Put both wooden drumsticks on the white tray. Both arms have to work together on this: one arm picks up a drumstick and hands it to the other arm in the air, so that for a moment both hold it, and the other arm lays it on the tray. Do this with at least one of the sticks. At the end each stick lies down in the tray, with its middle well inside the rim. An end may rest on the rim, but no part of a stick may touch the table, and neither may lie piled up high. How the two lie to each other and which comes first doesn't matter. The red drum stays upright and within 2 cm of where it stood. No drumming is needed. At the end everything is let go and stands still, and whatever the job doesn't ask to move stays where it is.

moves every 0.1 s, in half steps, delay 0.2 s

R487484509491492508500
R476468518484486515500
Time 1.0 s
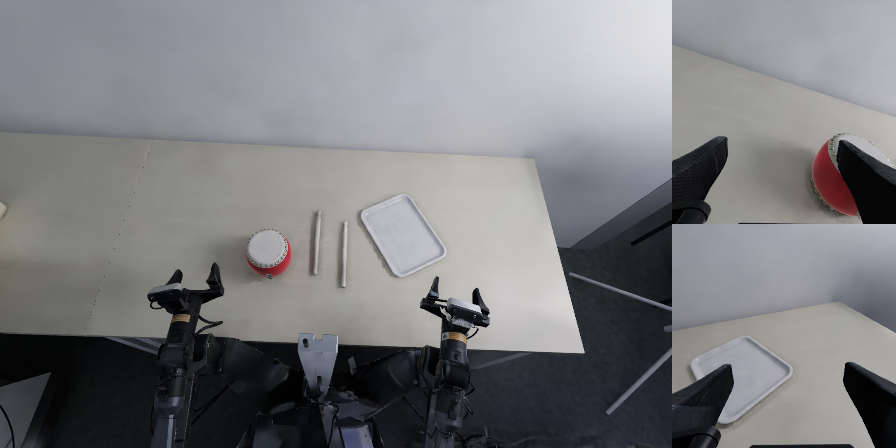C562 R582724324523521595597506475096 L416724333494524597597478511095

R455442541470478524490
R441428560461472528490
R426430577454474528489
R418440586454476525493
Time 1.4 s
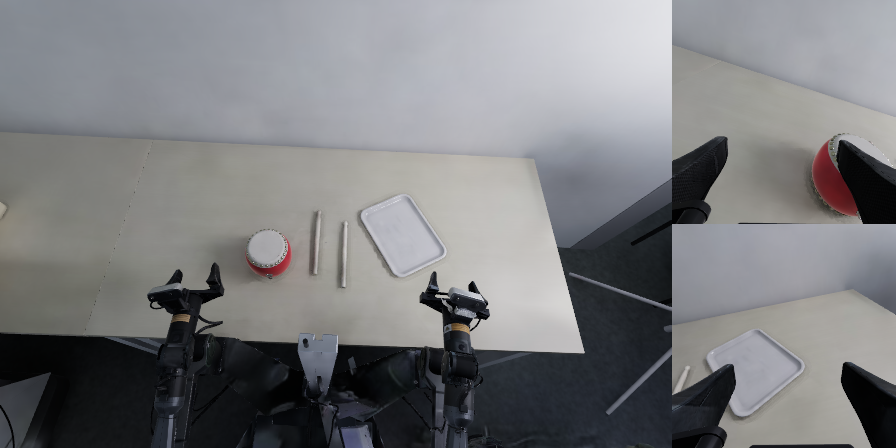C562 R576717329510537592598513484087 L416724333494524597597478511095

R414460589454484518491
R415472590456486509494
R408486586460488504493
R401496583462488501495
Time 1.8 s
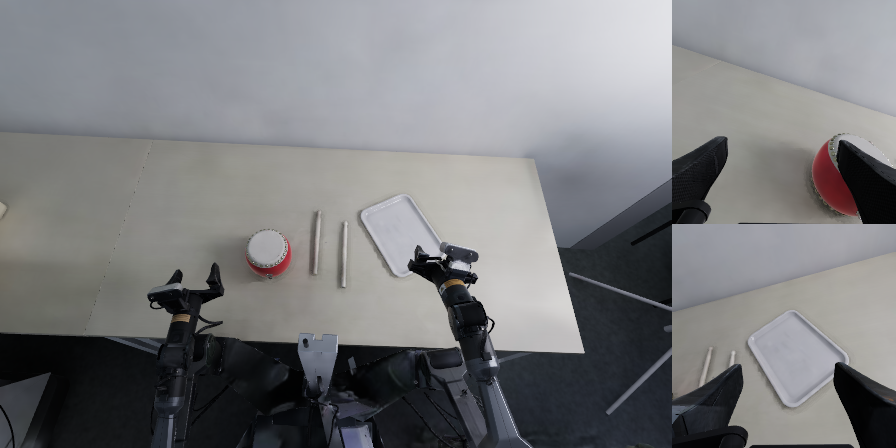C562 R562708343492560580597523492076 L416724333494524597597478511095

R394508576464492499493
R392516569467494497495
R389530560470494493494
R389534553473496491500
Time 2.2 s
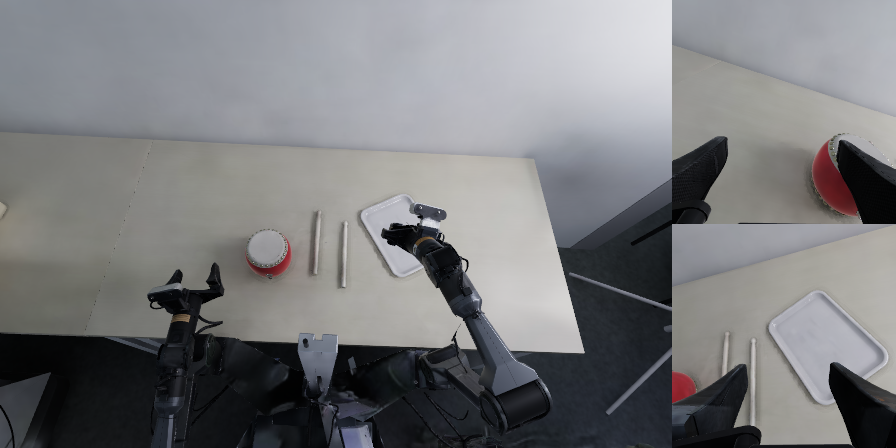C562 R544709357487576564597522493068 L416724333494524597597478511095

R388546544476496489494
R390552536478498488500
R393562526480498487494
R396568520481498486500
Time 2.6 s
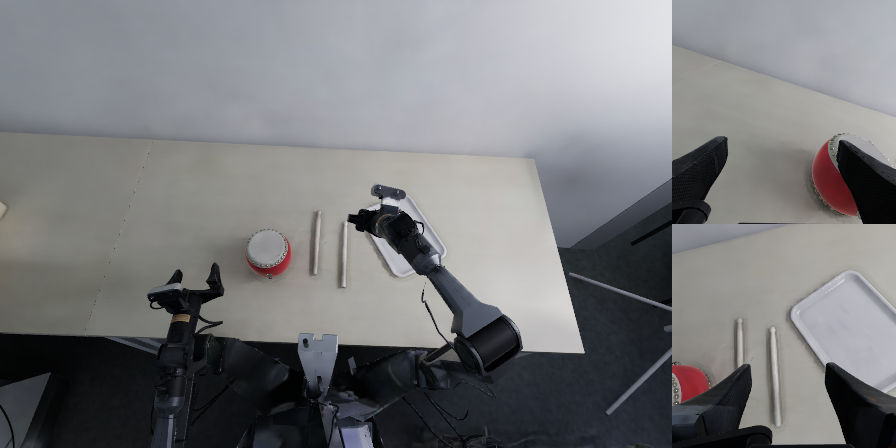C562 R525716365489585551598517493061 L416724333494524597597478511095

R399578510485498484495
R402582504486500483500
R407588496489500483495
R412592493490500485500
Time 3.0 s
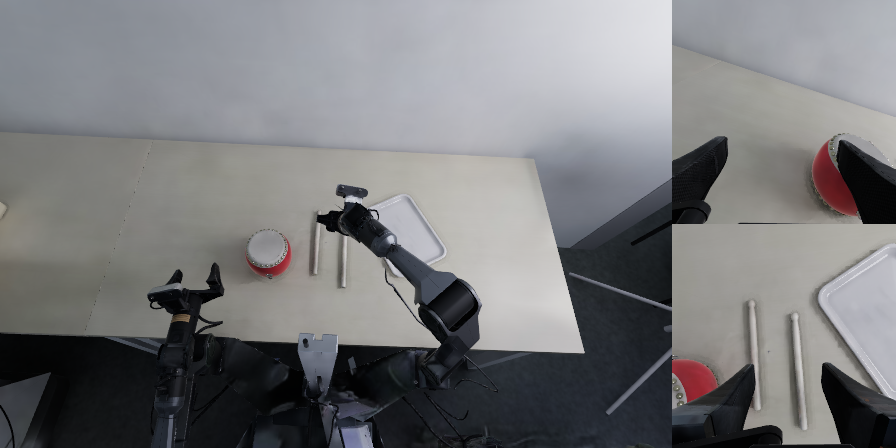C562 R507729367494591542599509493056 L416724333494524597597478511095

R426584488493500485500
R437576488496500486500
R457556489498500489500
R468542492499500491500
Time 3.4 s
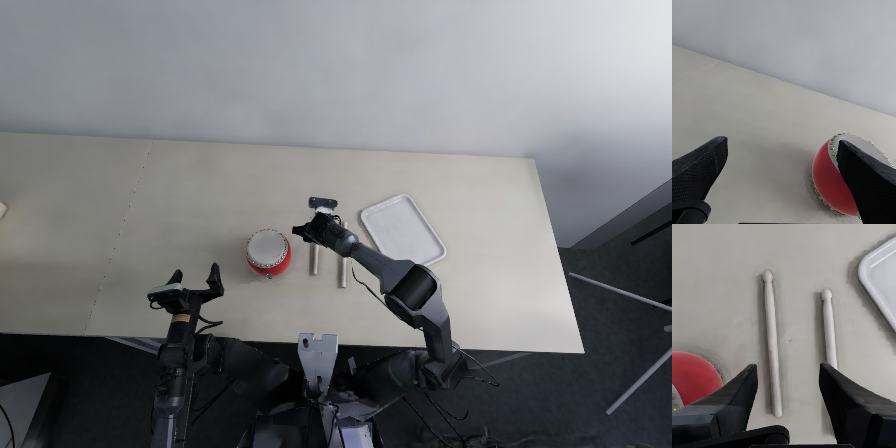C562 R493744365500593537600502494053 L416724333494524597597478511095

R483522496501500494500
R495506503
R502496503
R502494503
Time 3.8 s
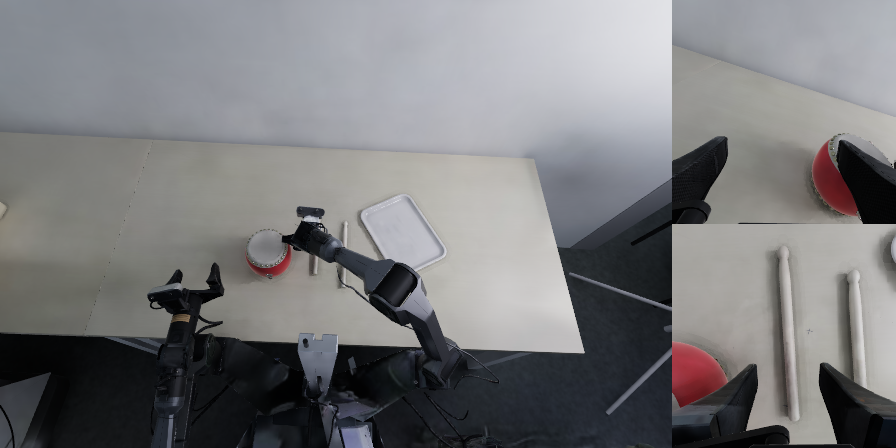C562 R488750363503593535600499494053 L416724333494524597597478511095

R502494503
R502494503
R502494503
R502494503
R502494503
R502496503
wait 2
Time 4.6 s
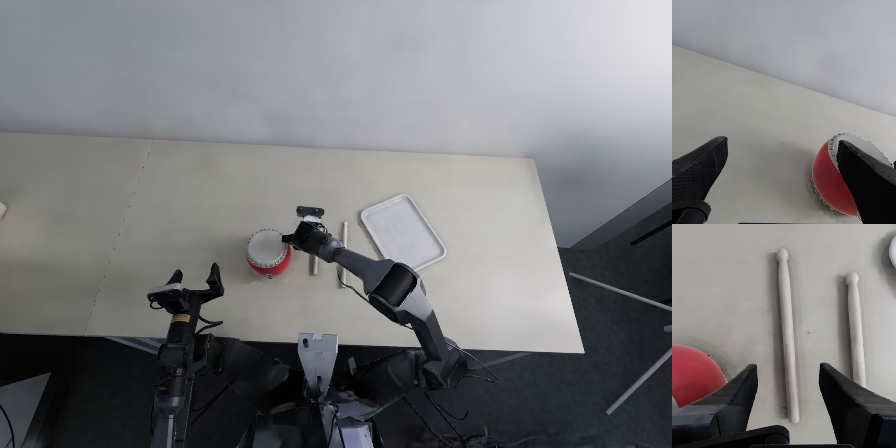C562 R489750364503593537600499494053 L416724333494524597597478511095

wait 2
R501504521
R503510541
R506518565499498498495
R513524582499498498495
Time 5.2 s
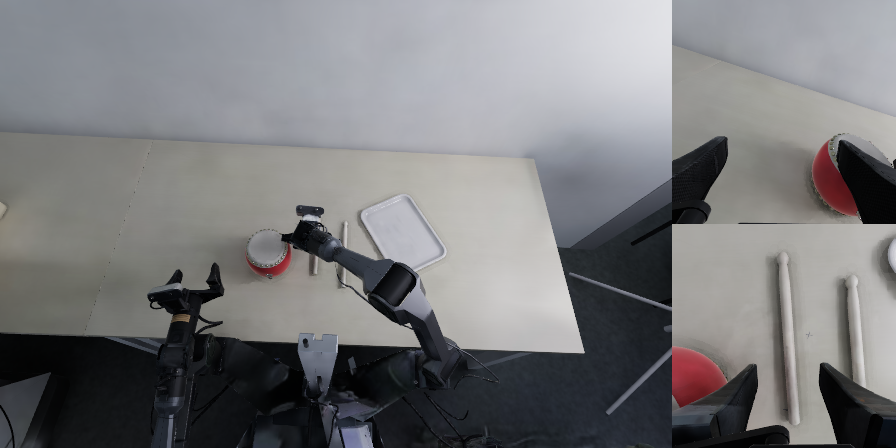C562 R488750366503593537600499494053 L416724333494524597597478511095

R513518561
R509522558497496499500
R506526558496494500500
R504524550497494502500
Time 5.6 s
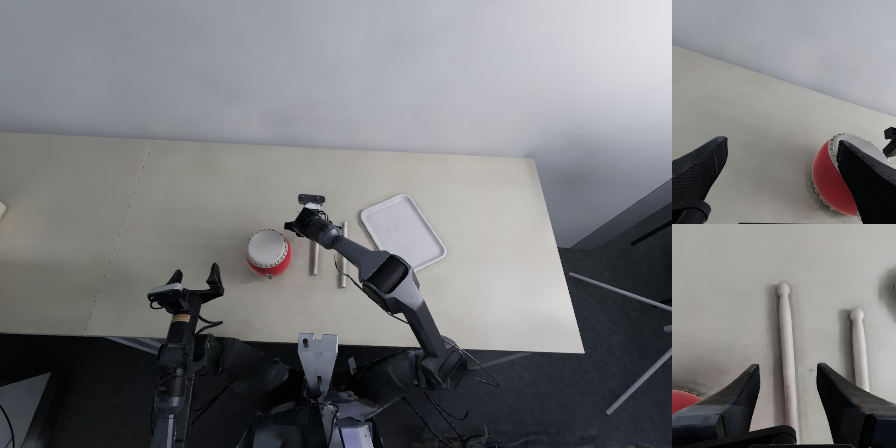C562 R489753377504593538600498495048 L416724333494524597597478511095

R507532541497496499495
R505536530498498501495
R503538527
R502530522
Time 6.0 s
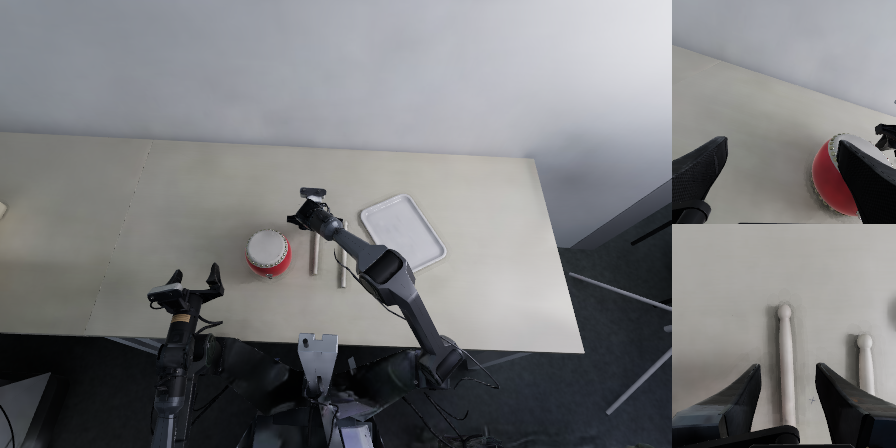C562 R490758384504593537600497497044 L416724333494524597597478511095

R499524517
R496520512
R494520509
R497520507
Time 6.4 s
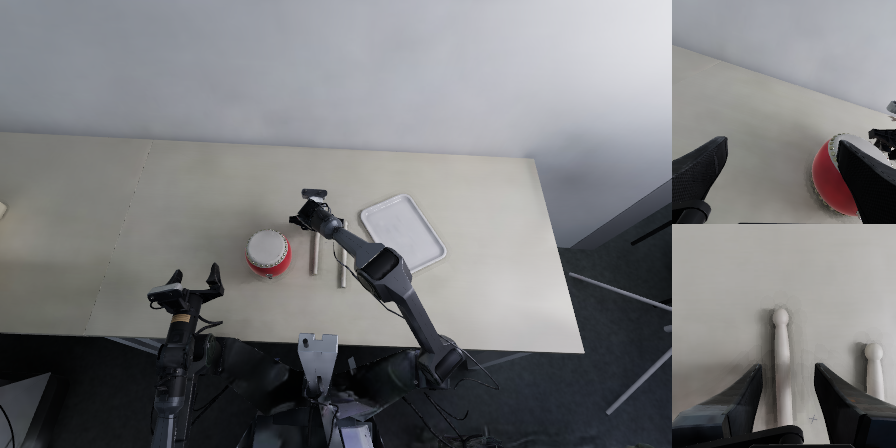C562 R491763386505593536600496497044 L416724333494524597597478511095

R500520507
R502522506
R503524505
R505520504
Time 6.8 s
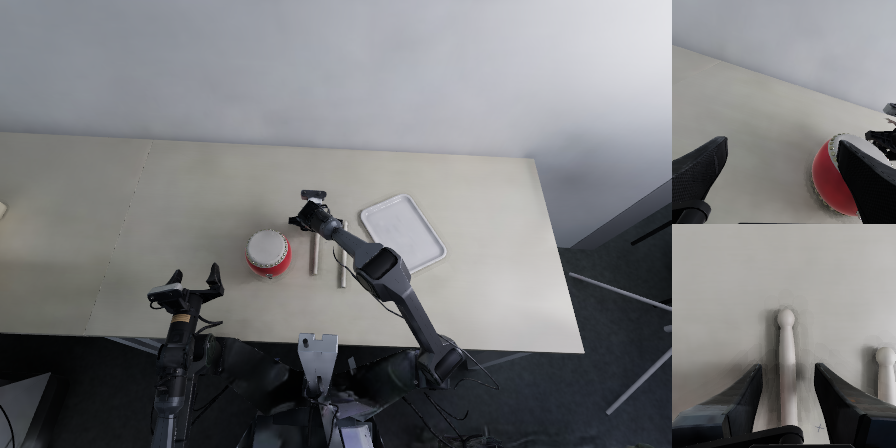C562 R490765387504593536600497498044 L416724333494524597597478511095

R505514504
R505508504
R503504505
R503504505
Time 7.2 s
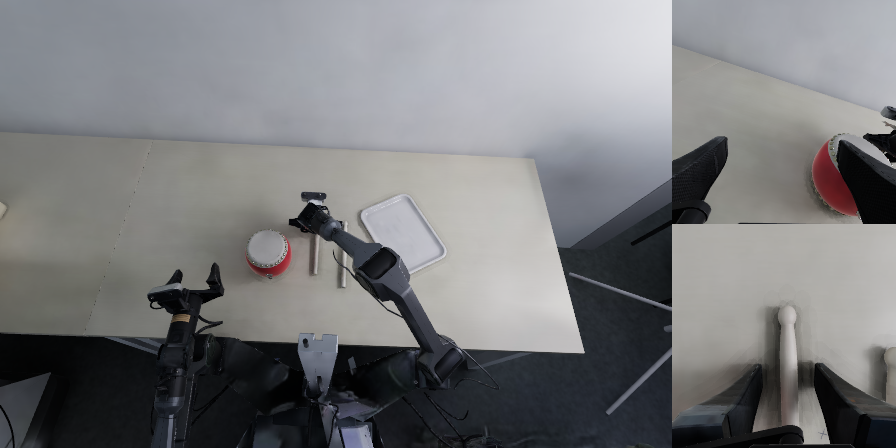C562 R490767387503593536600497498044 L416724333494524597597478511095

R503504505
R503504505
R503504505
R503504505
R504504502
R503502501
hold
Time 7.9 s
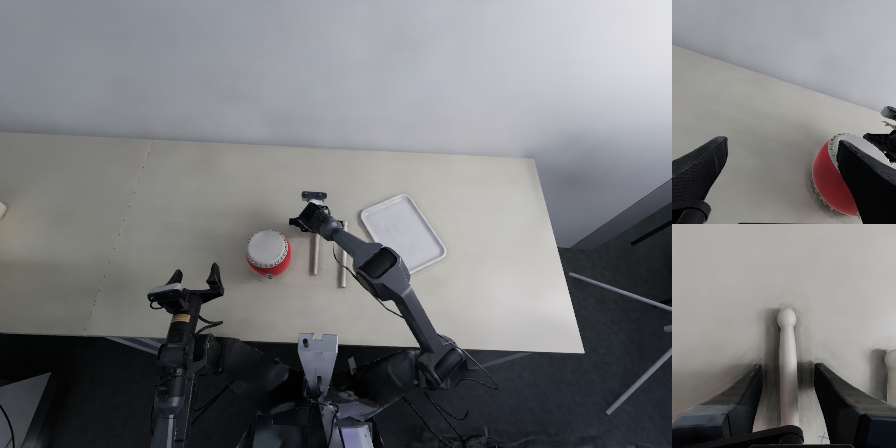C562 R490767387503593536600498498044 L416724333494524597597478511095

hold
R503502501500498500460
R502502499500498500460
R502502499499498498470
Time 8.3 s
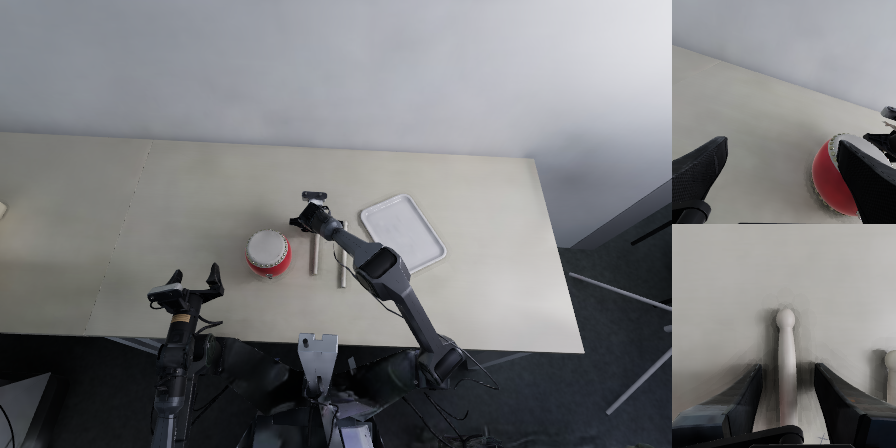C562 R490768387503593536600498498030 L416724333494524597597478511095

R503502498499500498486
R503502498499500498486
R503502498499500498486
R506486498 L513484506490506495500
R506472498 L528468513479514490500
R518448498499498498490 L553444530466522484490
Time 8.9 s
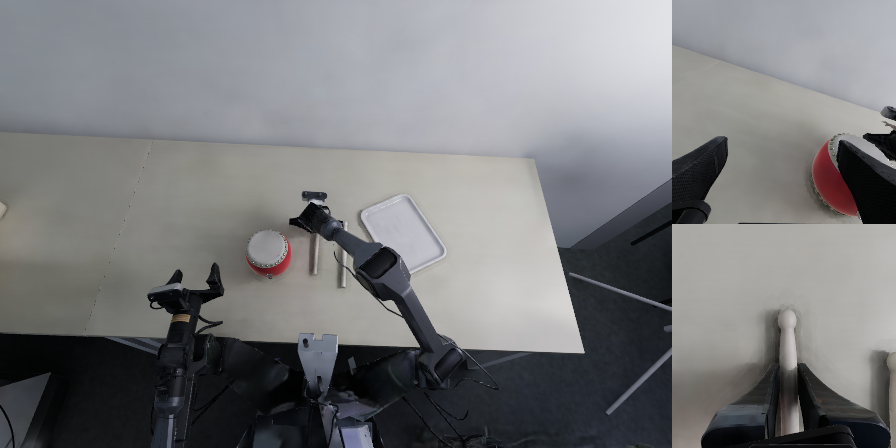C562 R490768387502593537600498498014 L416724333494525597597478511095

R527424502499496498490 L571432544456526481490
R538414504499492503490 L586436559453524483489
R549418502498488501490 L596446567451522487494
R559434500498486501490 L601462568453516494492
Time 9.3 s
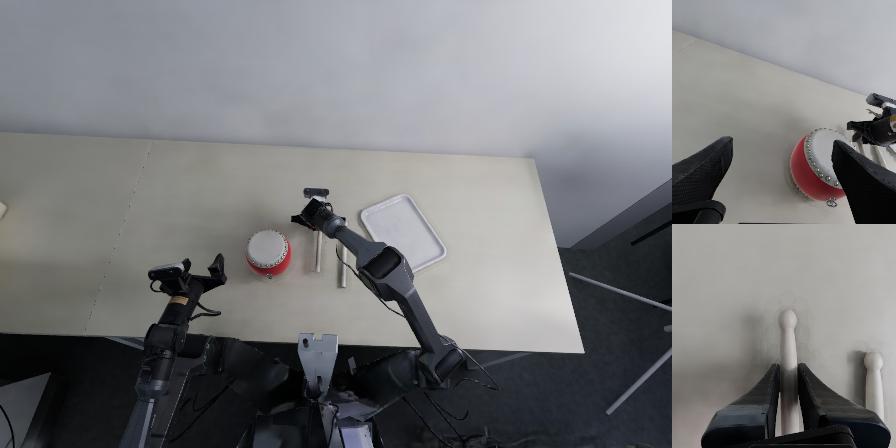C562 R494760388503593537600497500014 L426713339511544589596471503083

R564444499498484501490 L601472568457514499495
R568452499498482501490 L609488563459512503493
R566456503500480504490 L612496559463512505495
R568460506502480503490 L620510549465510508493
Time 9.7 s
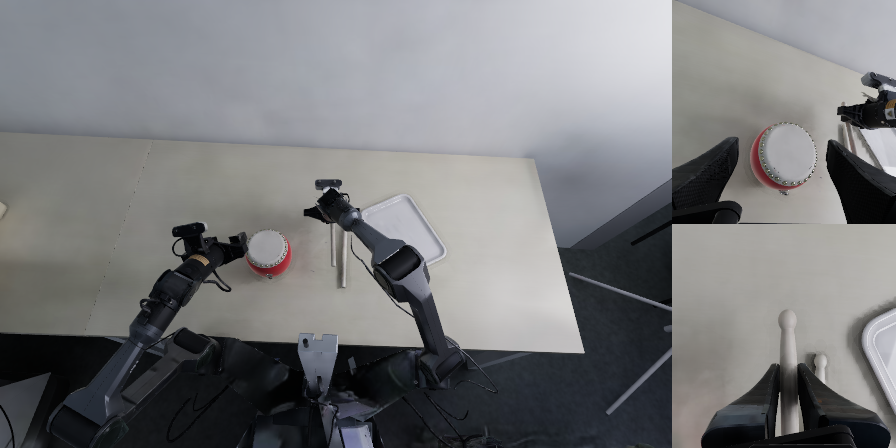C562 R505751388501594535600496507014 L443707350520565574595469501074

R568464506502480503490 L619516544469508511500
R571470507502480503490 L622530533470506512494
R571476507503480505490 L620534527475504514500
R571480507503478505490 L618546517476504515495
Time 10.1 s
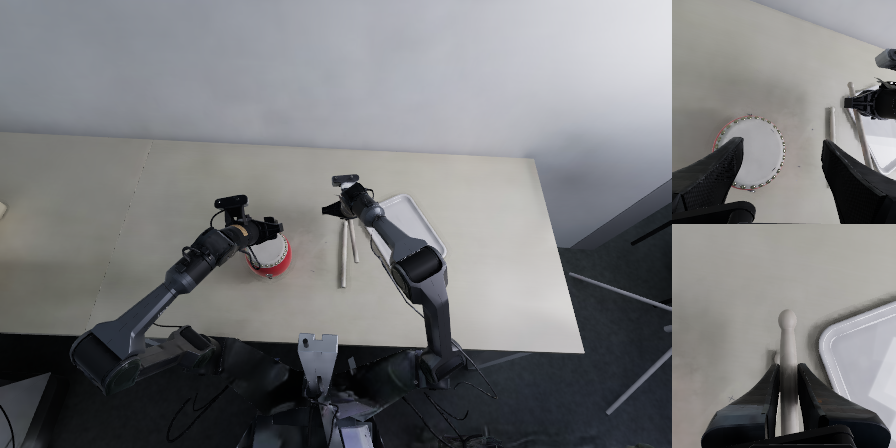C562 R518747389497594534599497517014 L463710359521579558597474501066

R571484507503478505490 L614554510479504516500
R571488507503478505490 L611564502483504518495
R571492507503478505490 L608570494486502519500
R571498507503476505490 L601578487488502518495
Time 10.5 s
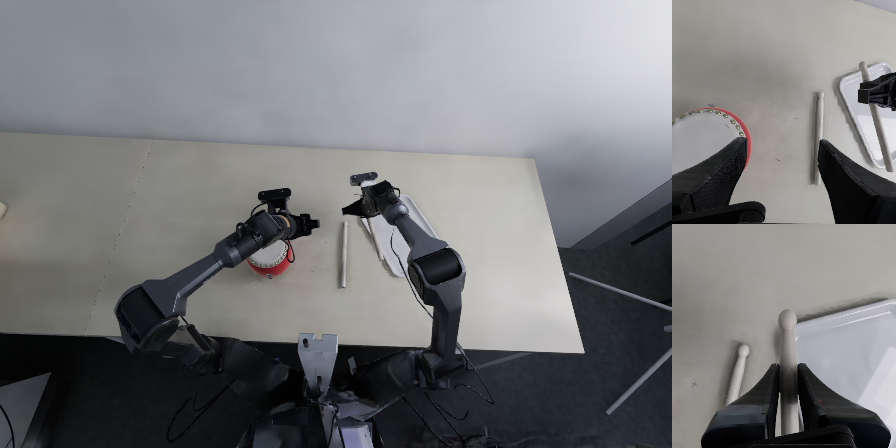C562 R532746390492594533596498527014 L483718361516587547598482500060

R569504508504476502490 L596582483488502518500
R558512508504478502490 L589588476490502518495
R545516507505480504490 L584592472493502519500
R526518507505484504490 L571586471495500518500
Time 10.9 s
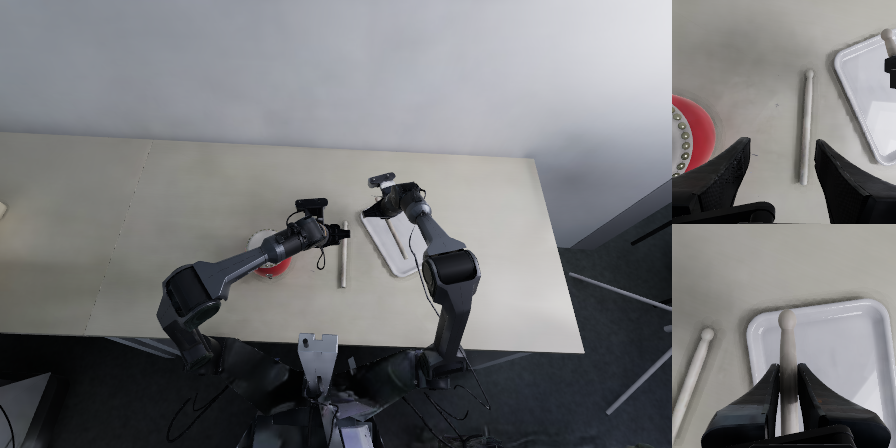C562 R545748390488594531592499539014 L500732359509591540600491499054

R510520505505488504490 L559578474495500515500
R499512506504492502490 L541560478498500511500
R495506503 L529546482499500510500
R495500503 L517524489502500506500
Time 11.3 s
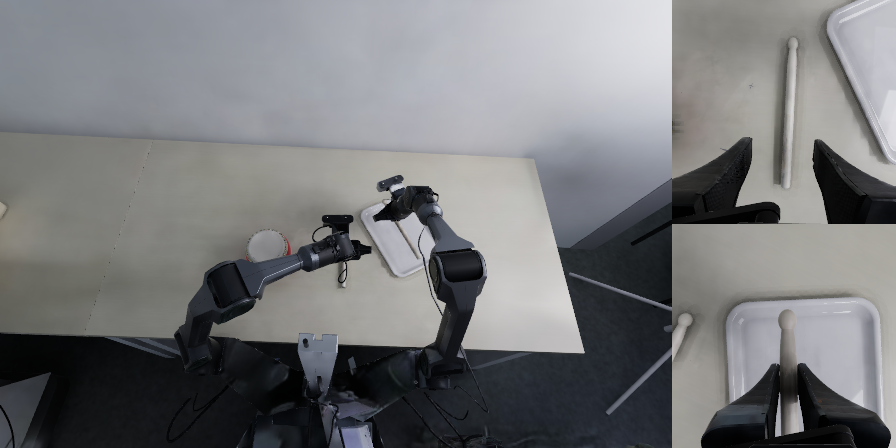C562 R549751391485594531589499545014 L511746354502593537600498498052

R495498503 L507510496
R495498503
R495498503
R495498503
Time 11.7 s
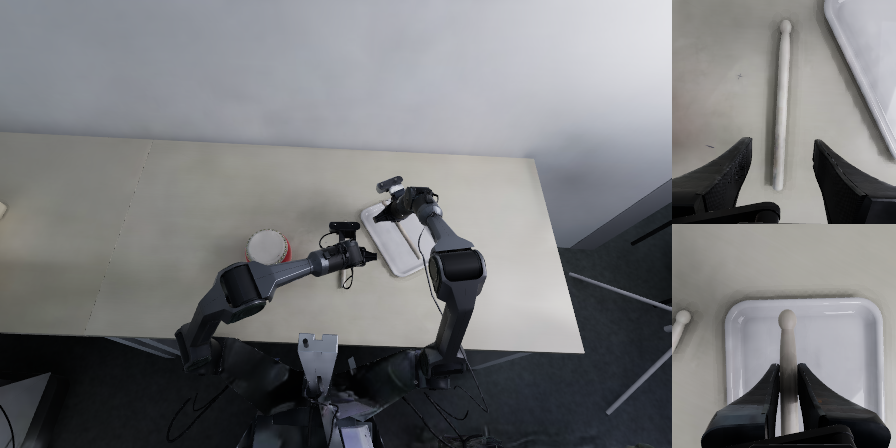C562 R549752391485594531589499546014 L513749353501593537600500498052

hold
hold
hold
hold
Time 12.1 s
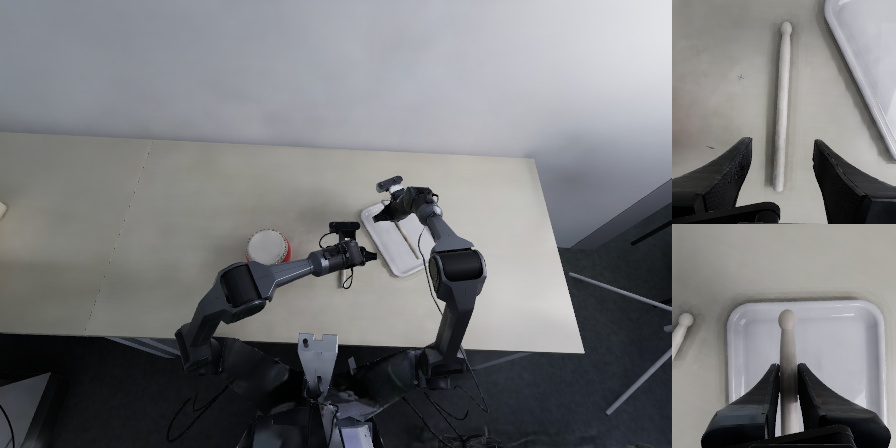C562 R548752391484594532589500546014 L513749353500593538600500498052

hold
hold
hold
R498516501 L500522496500502500494
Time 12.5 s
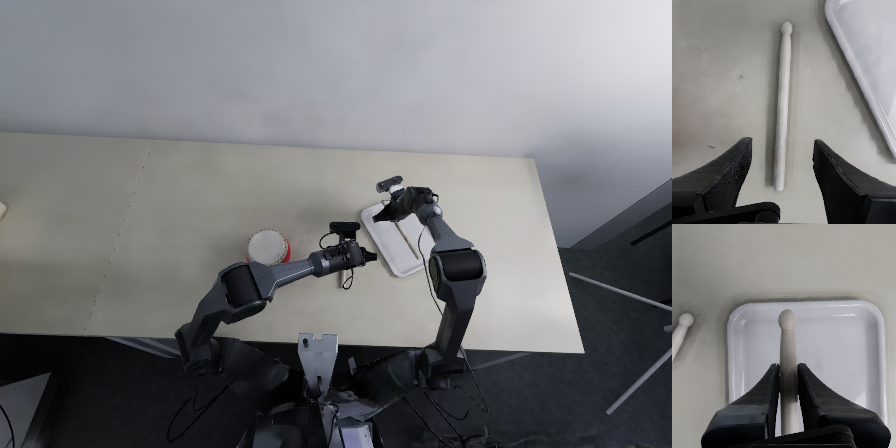C562 R548752391484593532589500546014 L513749353500592538600501498052

R497534499 L496544491500504500494
R499546498498502501490 L496562491500504500494
R498548497 L499566491
R498542497 L501558494
R499530498 L503542498
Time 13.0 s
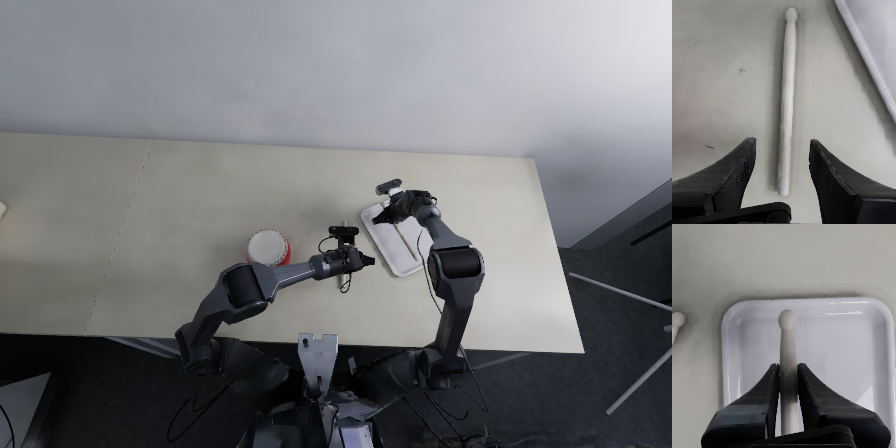C562 R548758391484594531589501545014 L511757352499593538600503497044

R497522499 L503534498
R497518499 L502528499
R499518498 L502526499
R498518497 L502526499
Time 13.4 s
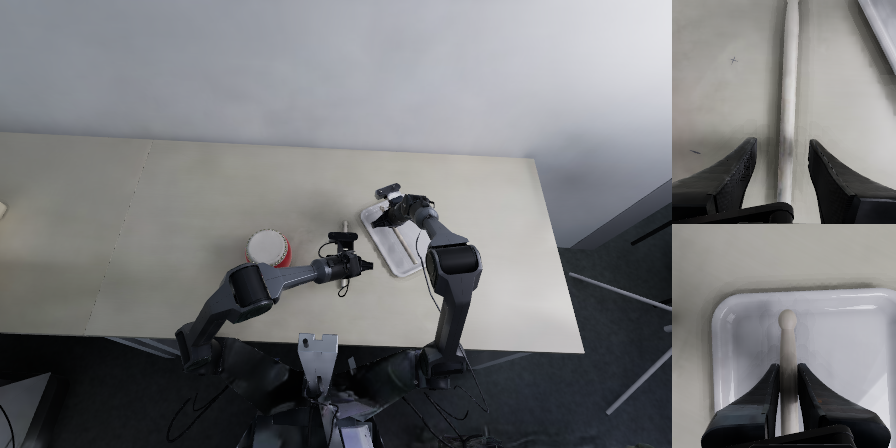C562 R548762391484593531589501545014 L511762351499592538600502497044

R498516497 L502524499
R498516497 L503524498
R499514498 L501524497
R499512498 L501518497
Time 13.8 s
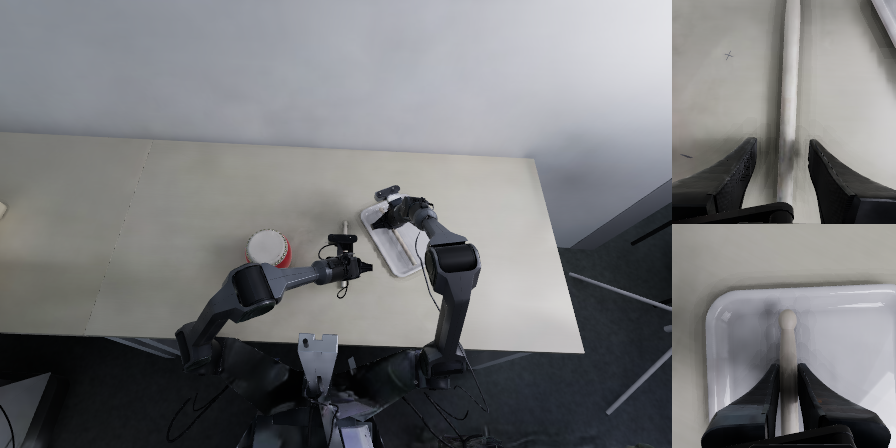C562 R548764391484593532589501545014 L511765351499592538600502497044

R498508497 L501512497
R498504497 L502508499
L502506499
L502504499
